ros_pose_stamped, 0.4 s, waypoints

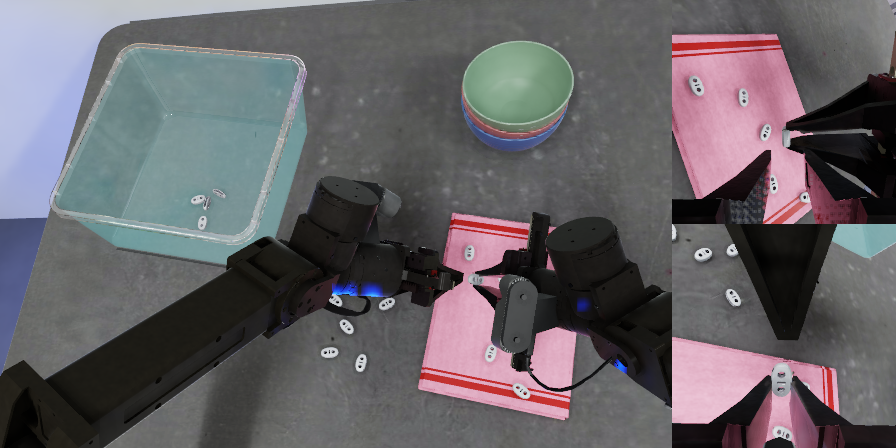R 316 -49 110, 45 63 -63, 87 -14 48, 11. L 311 -7 135, 22 -75 -63, -45 -65 61, 19. Camera 2 -7 844, 47 17 -87, 7 -99 -15
right_pose: {position: {x: 0.3159, y: -0.0494, z: 0.1097}, orientation: {x: -0.626, y: -0.652, z: -0.424, w: 0.062}}
right_gripper: {position: 0.0108}
left_pose: {position: {x: 0.3105, y: -0.0074, z: 0.1349}, orientation: {x: 0.886, y: -0.170, z: 0.195, w: 0.384}}
left_gripper: {position: 0.0191}

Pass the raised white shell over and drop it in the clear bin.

right_pose: {position: {x: 0.3177, y: -0.0475, z: 0.1128}, orientation: {x: -0.624, y: -0.649, z: -0.431, w: 0.063}}
right_gripper: {position: 0.0000}
left_pose: {position: {x: 0.3104, y: -0.0073, z: 0.1347}, orientation: {x: 0.886, y: -0.170, z: 0.196, w: 0.384}}
left_gripper: {position: 0.0189}
